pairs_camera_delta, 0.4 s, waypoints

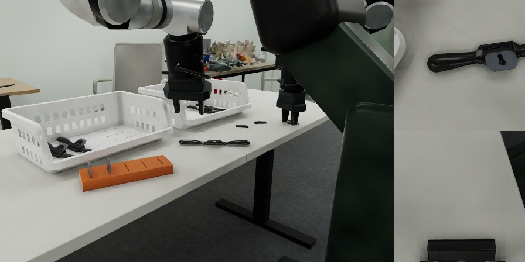R 334 -39 1111, 0 95 30, 41 27 -87, 39. L -20 -59 796, 6 77 63, 98 5 -17, 52. Camera 307, 0 -95 -30

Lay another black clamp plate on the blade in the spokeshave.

R: position x=-1 y=+0 z=+0 rotation rx=+0.0 ry=+0.4 rz=+0.1 grip=-12 | L: position x=+0 y=+0 z=+0 grip=-1
